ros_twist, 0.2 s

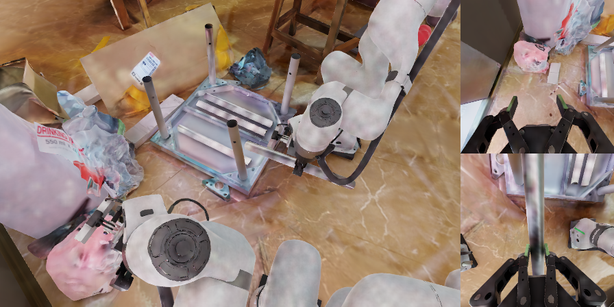R 72 -28 238, 1 -19 -98, -2 -98 19, 32. L 351 441 412, 50 0 -87, 0 -100 0, 85. Camera 100 490 1024, 22 -50 -84, -92 -40 0

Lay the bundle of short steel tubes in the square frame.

right_twist: {linear: {x: 0.096, y: -0.098, z: -0.010}, angular: {x: 0.00, y: 0.05, z: -0.12}}
right_gripper: {position: 0.000}
left_twist: {linear: {x: 0.000, y: 0.000, z: 0.000}, angular: {x: 0.00, y: 0.00, z: 0.00}}
left_gripper: {position: 0.086}
